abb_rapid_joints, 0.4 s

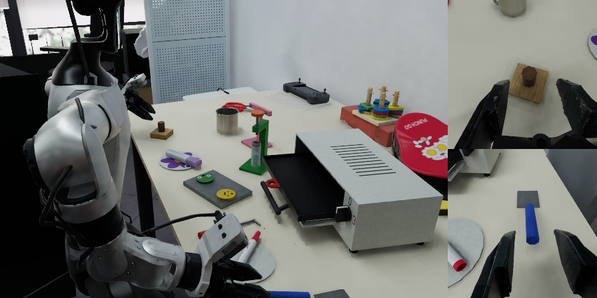R joints 60 -93 13 -15 82 -53 -5, 189 -352 69, 90 -7 -43, -7 -100 1, 39. L joints 29 64 39 31 -39 1 -71, 171 425 74, 76 -30 -58, -37 -93 0, 49. Camera -17 -776 510, 30 85 -42, 94 -33 0
T_ROB_R: MoveAbsJ [60.2,-92.8,13.2,-15.3,82.5,-53.2,-5.1], vmax, fine, tool0;
T_ROB_R: g_MoveTo 39.0;
T_ROB_L: MoveAbsJ [29.3,63.8,38.5,30.7,-38.8,0.8,-71.1], vmax, fine, tool0;
T_ROB_L: g_MoveTo 49.4;

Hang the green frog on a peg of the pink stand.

T_ROB_R: g_MoveTo 40.1;
T_ROB_L: MoveAbsJ [18.3,72.9,29.1,41.1,-35.8,-3.3,-87.7], vmax, fine, tool0;
T_ROB_L: g_MoveTo 56.6;
